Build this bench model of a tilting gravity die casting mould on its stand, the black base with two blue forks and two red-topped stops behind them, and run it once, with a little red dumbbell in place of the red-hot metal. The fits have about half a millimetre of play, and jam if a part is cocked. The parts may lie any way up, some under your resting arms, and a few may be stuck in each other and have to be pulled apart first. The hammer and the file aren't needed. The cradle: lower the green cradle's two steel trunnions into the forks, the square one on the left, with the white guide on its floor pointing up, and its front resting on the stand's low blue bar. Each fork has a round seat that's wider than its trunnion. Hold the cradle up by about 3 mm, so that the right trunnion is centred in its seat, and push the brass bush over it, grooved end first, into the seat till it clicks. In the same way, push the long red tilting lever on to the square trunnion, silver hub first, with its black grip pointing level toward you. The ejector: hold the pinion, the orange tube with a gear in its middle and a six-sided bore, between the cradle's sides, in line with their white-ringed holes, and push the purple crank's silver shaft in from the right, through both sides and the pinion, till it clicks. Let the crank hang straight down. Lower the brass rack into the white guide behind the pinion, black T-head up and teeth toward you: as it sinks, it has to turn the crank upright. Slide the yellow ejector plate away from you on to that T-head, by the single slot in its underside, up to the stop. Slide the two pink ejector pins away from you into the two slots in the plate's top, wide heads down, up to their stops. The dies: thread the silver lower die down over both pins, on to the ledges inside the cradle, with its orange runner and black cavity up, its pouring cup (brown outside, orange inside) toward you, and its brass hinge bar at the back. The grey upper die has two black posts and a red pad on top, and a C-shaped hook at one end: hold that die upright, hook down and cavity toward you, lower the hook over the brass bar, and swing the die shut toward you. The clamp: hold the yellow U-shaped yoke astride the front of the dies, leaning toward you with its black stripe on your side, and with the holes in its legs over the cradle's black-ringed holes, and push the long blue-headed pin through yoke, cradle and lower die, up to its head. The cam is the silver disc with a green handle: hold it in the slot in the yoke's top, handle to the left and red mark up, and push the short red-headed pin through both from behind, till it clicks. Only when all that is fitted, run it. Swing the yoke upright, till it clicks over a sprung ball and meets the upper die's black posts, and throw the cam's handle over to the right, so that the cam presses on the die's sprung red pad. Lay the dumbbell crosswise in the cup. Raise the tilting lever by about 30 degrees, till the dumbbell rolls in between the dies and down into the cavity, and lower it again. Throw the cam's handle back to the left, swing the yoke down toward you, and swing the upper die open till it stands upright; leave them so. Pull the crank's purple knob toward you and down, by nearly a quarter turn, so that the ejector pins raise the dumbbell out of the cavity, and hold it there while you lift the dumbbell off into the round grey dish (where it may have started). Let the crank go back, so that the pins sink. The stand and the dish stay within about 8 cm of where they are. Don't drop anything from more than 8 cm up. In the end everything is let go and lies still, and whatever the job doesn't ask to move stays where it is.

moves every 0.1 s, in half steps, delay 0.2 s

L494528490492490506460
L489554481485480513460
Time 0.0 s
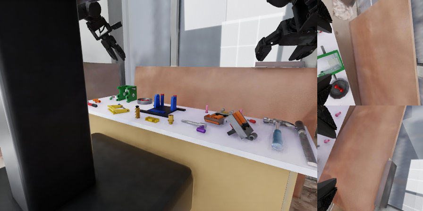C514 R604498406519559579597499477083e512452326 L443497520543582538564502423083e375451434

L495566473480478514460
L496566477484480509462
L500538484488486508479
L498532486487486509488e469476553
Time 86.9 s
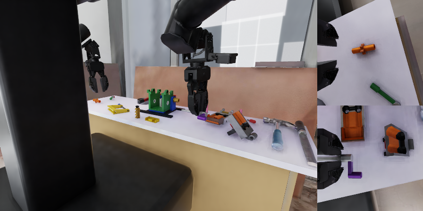C514 R537544397511599501426509434013e538445328 L415539488516597483576499566030e357408472

L485502513497488500500e494506490
L483502517498488501500e492506488
L489504509499490498500
L495504504497494497500
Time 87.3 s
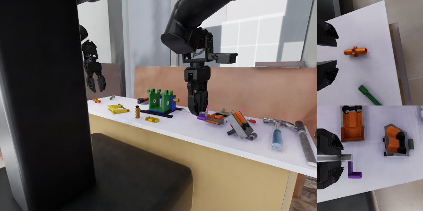C514 R537544397511599501426509434013e538445328 L410539492517597483570500572030e356408472

L494502505499494498500
L496500508499494498500
L495500507499494498500
L495502510
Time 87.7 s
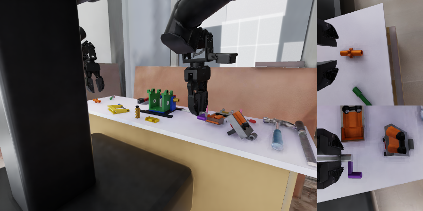C514 R537544397511599501426509434013e538445328 L408540493519597483566501575030e356408471

L497500505500496500500
hold
L506500498
L507500499
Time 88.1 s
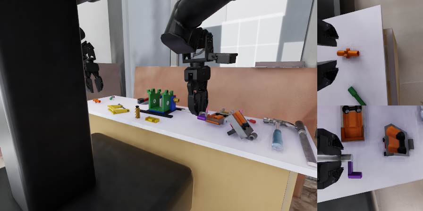C514 R537544397511599501426509434013e538445328 L406540495519597483564501577030e356408471

L507500499
L506500500
L506498500
L506498500
L507498499
L507500499
L506500500
L506500500
L507498499
L507498499
L507500499
L506500500
L506500500
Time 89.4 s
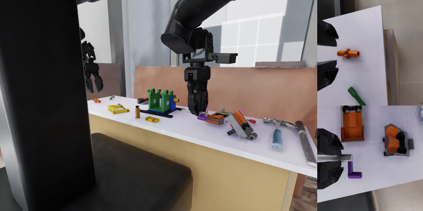C514 R537544397511599501426509434013e538445328 L406540494519597483563501577030e356408470

L506498500
L506498500
L506500500
L504500499
L504500499
L504498499
L504498499
L504498499
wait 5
L502506499
L502510499
L503512497
L503512497
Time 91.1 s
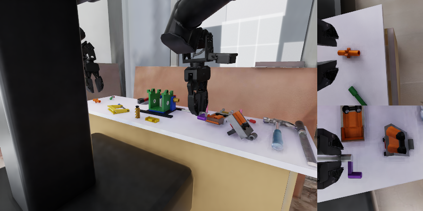C514 R537544397511599501426509434013e538445328 L407540494519597483563501577030e356409470

L502514496499502498500
L502514496
L502514496e498520486
L503512497e497522484
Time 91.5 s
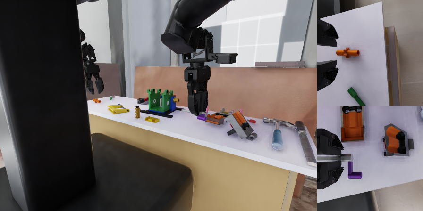C514 R537544397511599501426509434013e538445328 L407543494520596483564501577030e356411470

L502512496
L499514496
L502514496
L502512496499500498500
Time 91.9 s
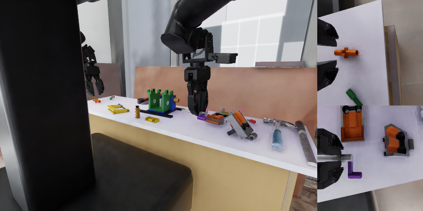C514 R537544397511599501426509434013e538445328 L407545494520596483564501577030e357414468

L503512495
L503514497e500524482
L505514496e499526477
L502512496
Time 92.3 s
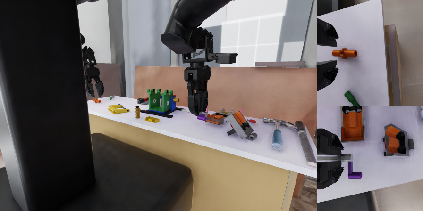C514 R537544397511599501426509434013e538445328 L408547493520596482564501577030e357416467

L502512496
L503512497
L505512496
L503512497e502522480
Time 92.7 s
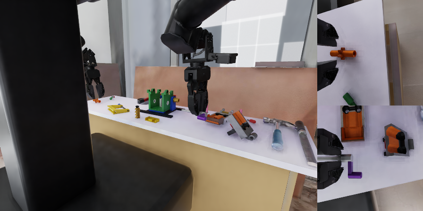C514 R537544397511599501426509434013e538445328 L408549493520596482564501577030e357420464

L503514495e502526477
L503514495
L500512497
L503512497
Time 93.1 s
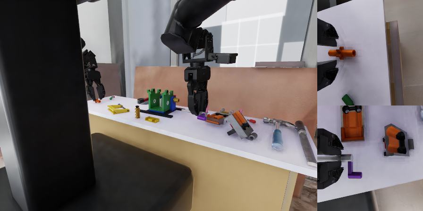C514 R537544397511599501426509434013e538445328 L409552492520596482564501577030e358424462

L503508497
L502504496e500512487
Le500510487
hold
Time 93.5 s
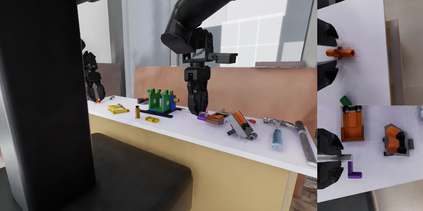C514 R537544397511599501426509434013e538445328 L409553492520596482564501577030e359426461

hold
hold
L500502497500500500470
L500500497500500500470
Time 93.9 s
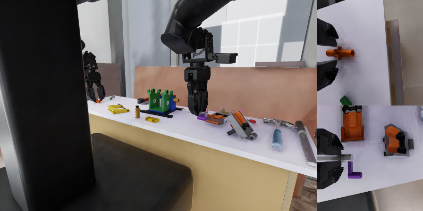C514 R537544397511599501426509434013e538445328 L409553492520596482564501577030e359427460

L500500500500500500479
L500500500500500500485
L500500503500500500485
L500500503500500500485
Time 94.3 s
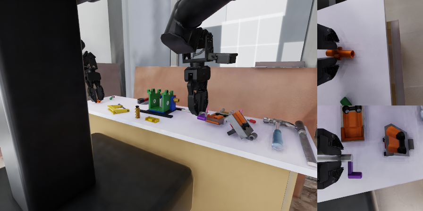C514 R537544397511599501426509434013e538445328 L409553492520596482564501577016e358426460

L501456502
L502410499
L498434504
L497482500e490488495
L498502494e497508490
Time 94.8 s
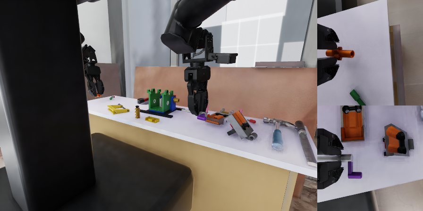C514 R537544397511599501426509434013e538445328 L409543492521596482564501577016e354419462

hold
hold
hold
hold
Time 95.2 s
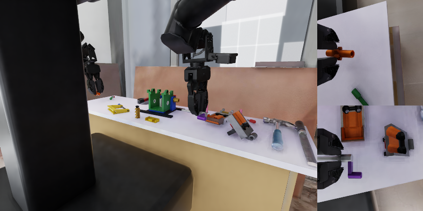C514 R537544397511599501426509434013e537445327 L409542492520596482564501577016e353417462

R490490513509500498490 L502470499
R481478524520498496490 L503440497
R474474528523498499490 L503430503
R472474526523500499490 L520444486507502496490e487434516
R478472529526500496490 L538454470510502494490e492442515
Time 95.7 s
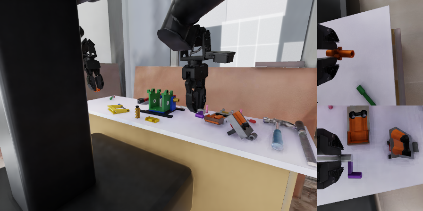C514 R535541400513599510426516434013e535444324 L410534492521596482563501577016e352410464

R472476526523500499490 L540462458506502492490
R474476525520500499490 L544478460509502492490
R474474528521500497490 L552490456511500491490e478530456
R474474528523500499490e464490470 L558492454509500489490e475548440
